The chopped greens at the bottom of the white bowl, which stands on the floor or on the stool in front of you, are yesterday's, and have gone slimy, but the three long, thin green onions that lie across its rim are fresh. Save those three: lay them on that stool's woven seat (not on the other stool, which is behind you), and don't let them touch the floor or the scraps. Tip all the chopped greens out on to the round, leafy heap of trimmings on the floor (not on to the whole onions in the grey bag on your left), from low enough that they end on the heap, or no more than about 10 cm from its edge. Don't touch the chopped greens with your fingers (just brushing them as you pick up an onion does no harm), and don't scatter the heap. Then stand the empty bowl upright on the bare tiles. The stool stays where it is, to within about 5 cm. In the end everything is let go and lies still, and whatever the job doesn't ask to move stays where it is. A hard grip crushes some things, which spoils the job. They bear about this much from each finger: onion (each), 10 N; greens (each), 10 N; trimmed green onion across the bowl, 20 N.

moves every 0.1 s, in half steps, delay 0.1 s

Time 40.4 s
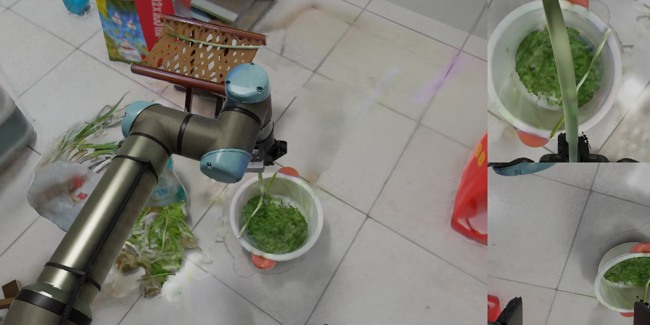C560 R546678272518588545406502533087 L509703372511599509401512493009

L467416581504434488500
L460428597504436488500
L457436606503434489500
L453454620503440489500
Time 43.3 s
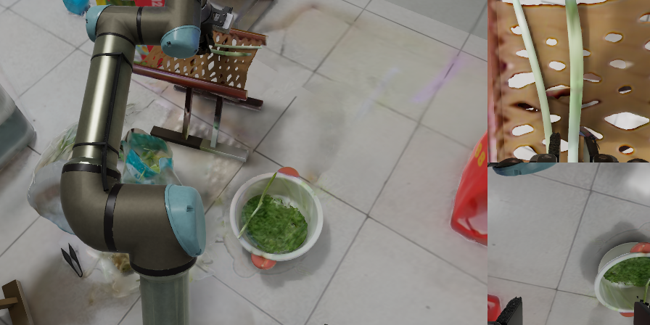C560 R546678272518588545406502533087 L476701456508595530468531410026

L501486497
L497470495
L501444483501504502500
L505422469499508503500
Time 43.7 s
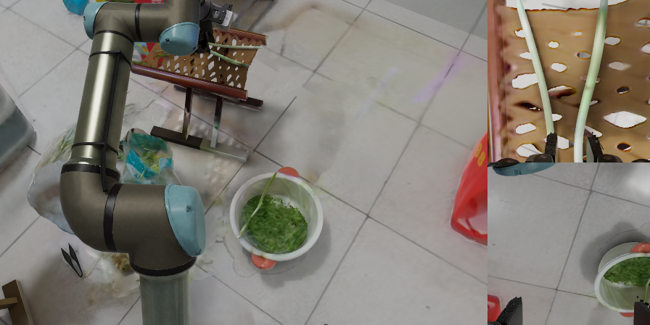C560 R546678272518588545406502533087 L476697455509595529468531410026

L524422427499524505500
L540438396497536507500
L554462369497546507500
L555464371497546507500
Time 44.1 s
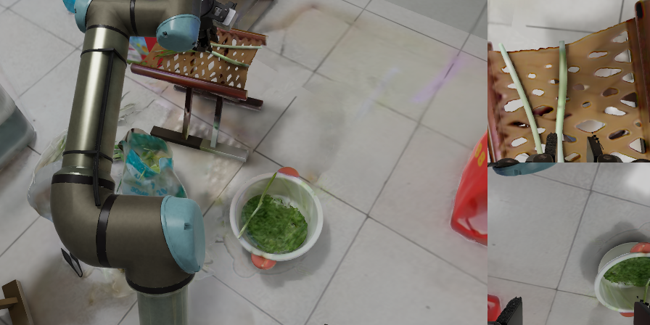C560 R546678272518588545406502533087 L482685438511596526451528418026

L555484368496550509500
L555494368496552512500
L554526369496558512500
L552542374496560512500
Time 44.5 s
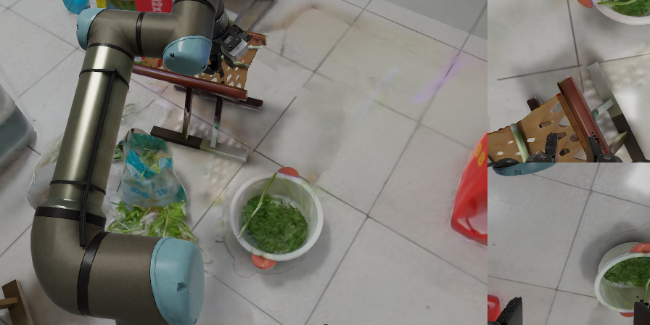C560 R546678272518588545406502533087 L491684414512597519425522437026

L547572385495562510500
L544582396495562510500
L537600407496560512500
L538606412496560512500
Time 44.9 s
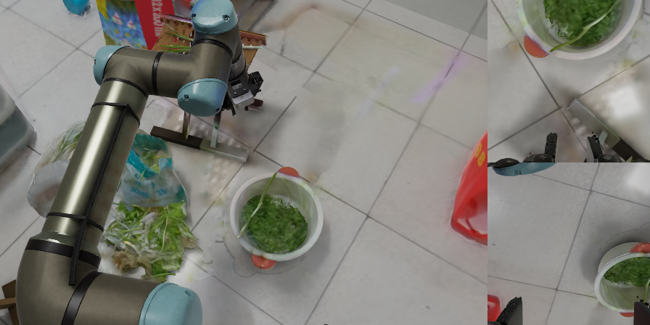C560 R546678272518588545406502533087 L499698395512599511406514470026

L531616420496558512500
L530618426495558510500
L529622428495556510500
L529620428495556510500
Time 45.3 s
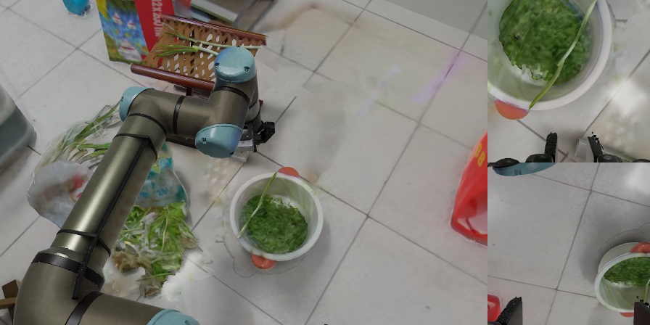C560 R546678272518588545406502533087 L505720381507600505400507506026

L527614432496552509500
L524608436496550509500
L520590448496540509500
L516574457497534507500
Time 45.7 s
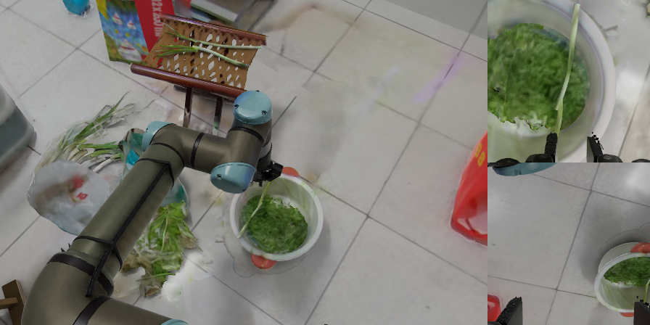C560 R546678272518588545406502533087 L509739369502600501407502536026

L510548475498522504500
L507534481499514503500
L505514492499506503500
L501508495
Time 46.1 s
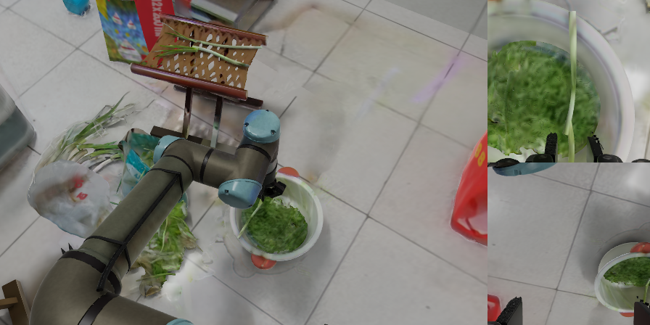C560 R546678272518588545406502533087 L511746366500600500411500546026

hold
hold
hold
L501514502
L503528505
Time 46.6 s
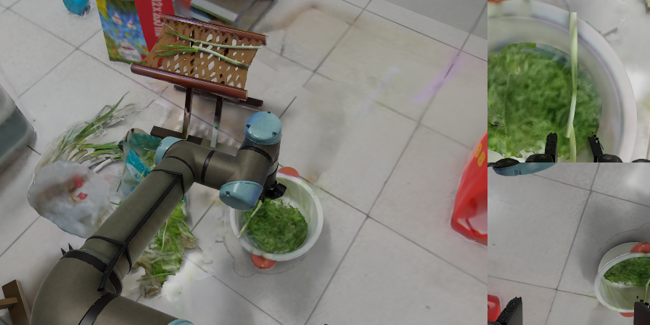C560 R546678272518588545406502533087 L511746366500600500411500546026

L507558512
L510578517
L510588517
L508582514
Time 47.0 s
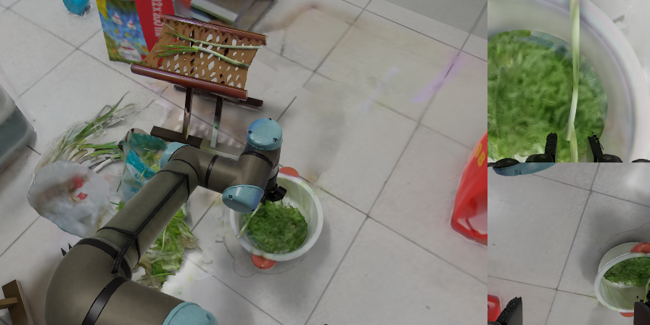C560 R546678272518588545406502533087 L512758369500600500411500546026

L504566507
L502556503
L500536500
L502526499
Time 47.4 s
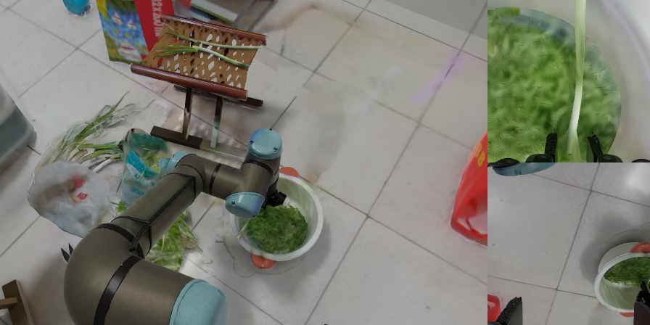C560 R546678272518588545406502533087 L513769370500600500411500546026

L501510497
L502506499
hold
hold
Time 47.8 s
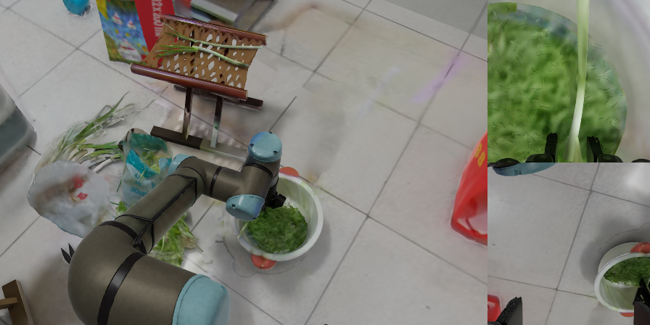C560 R546678272518588545406502533087 L513770370500600500411500546026

hold
L500500500500502500486
L500500500500502500486
L500500500500500500486
hold
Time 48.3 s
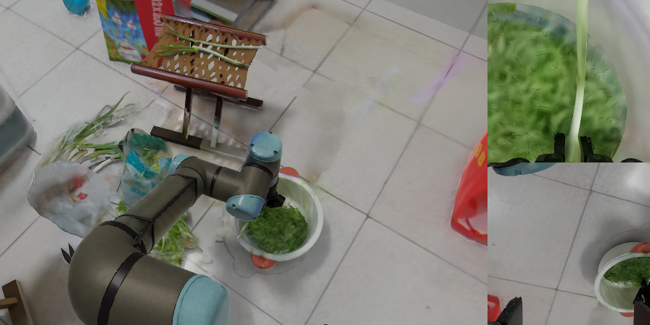C560 R546678272518588545406502533087 L513770370500600500412500547012

hold
hold
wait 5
L500488500
L500476500
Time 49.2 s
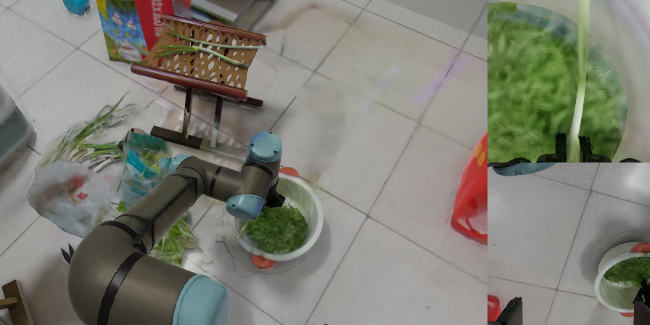C560 R546678272518588545406502533087 L513770369500600500411500546012

L500440500
L500414500
L500386500
L500380500
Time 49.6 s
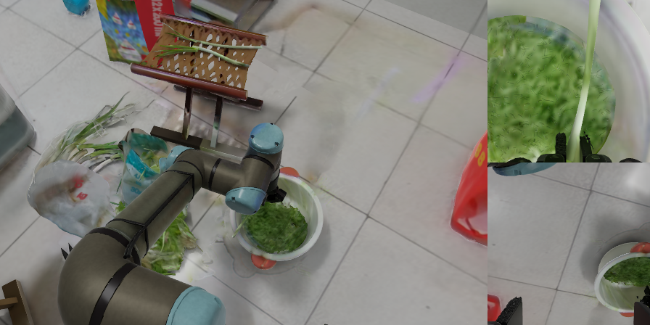C560 R546678272518588545406502533087 L513757369500600499411500546012

L501402502
L501432502
L500472500
L500486500
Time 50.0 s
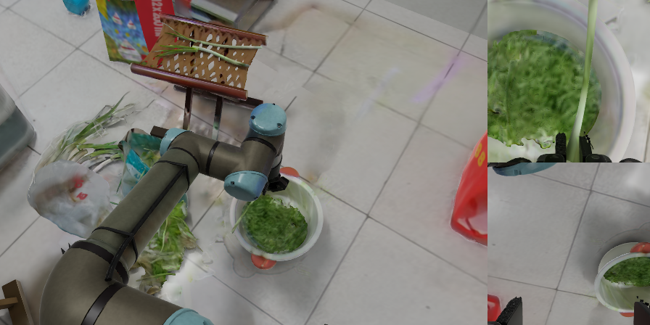C560 R546678272518588545406502533087 L513743370500600500411500546012

hold
hold
hold
hold
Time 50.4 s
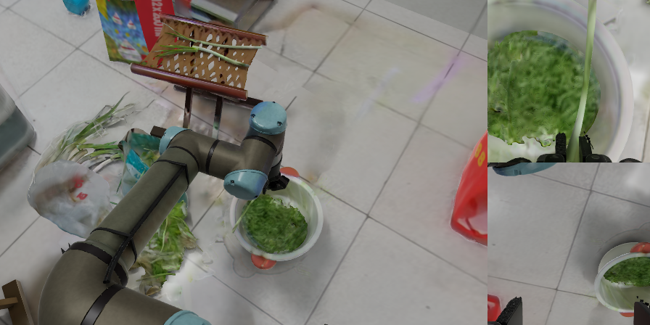C560 R546678272518588545406502533087 L513743370500600500411500546012

hold
hold
hold
hold
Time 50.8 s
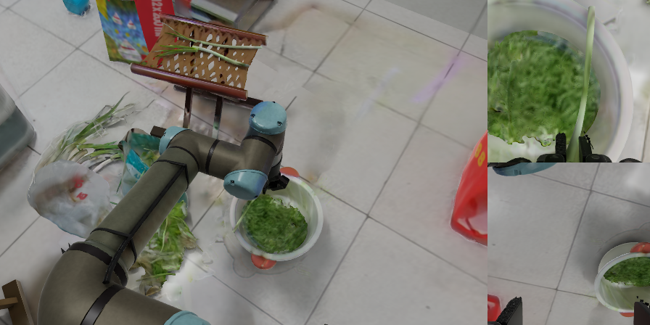C560 R546678272518588545406502533087 L513743370500600500411500546012

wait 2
L500506500
L501512502
L503530505
L504546507
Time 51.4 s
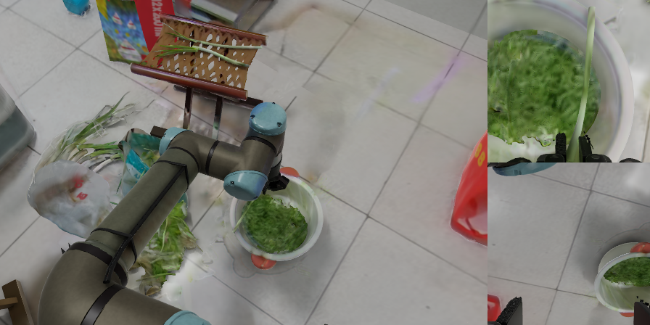C560 R546678272518588545406502533087 L513744370500600500411500546012

L506562506
L505568504
L504572502
L501572502
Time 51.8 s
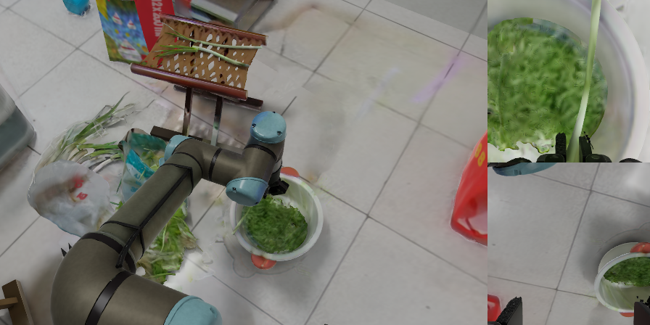C560 R546678272518588545406502533087 L514756371500600500411500546012

L502564499
L502558499
L501546497
L499540498
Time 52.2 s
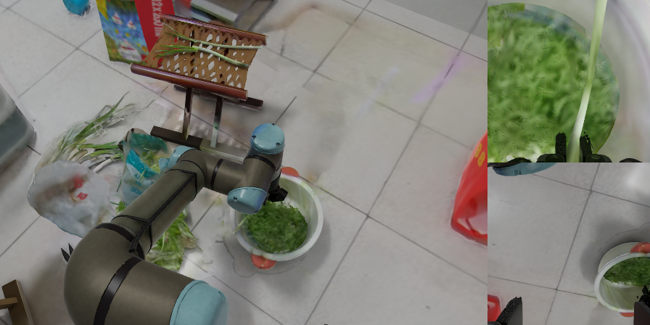C560 R546678272518588545406502533087 L514766371500600500411500546012

L498526497
L499518498
L499508498
L500506500
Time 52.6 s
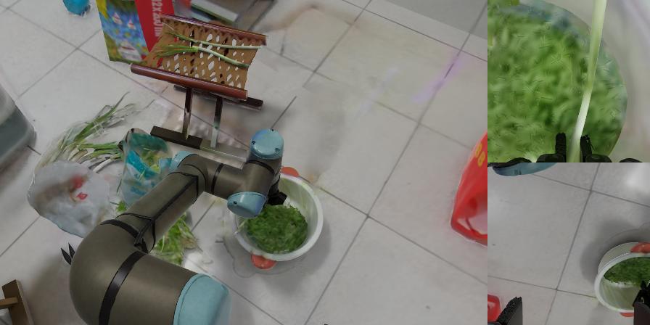C560 R546678272518588545406502533087 L514770371500600500411500546012

hold
hold
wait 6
L500500500500500500509
L500500500500500500509
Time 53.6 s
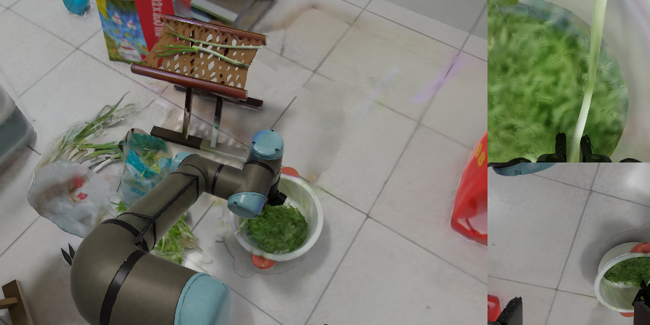C560 R546678272518588545406502533087 L514770371500600500411500546012

L500500500500500500509
hold
hold
hold
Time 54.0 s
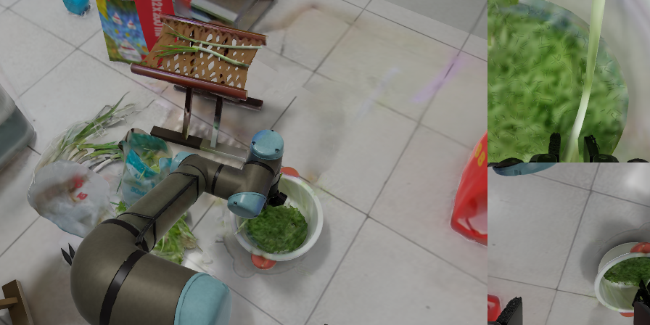C560 R546678272518588545406502533087 L514770371500600500411500546021

hold
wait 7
L500500500500500500490
L500500500500500500490
L500500500500500500490
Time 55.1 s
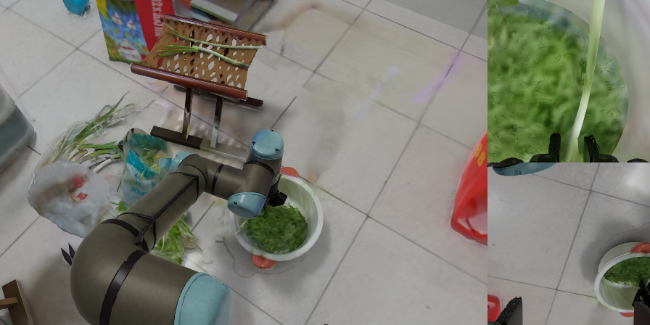C560 R546678272518588545406502533087 L514770371500600500411500546012

hold
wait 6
L500488500
L500476500
L500440500
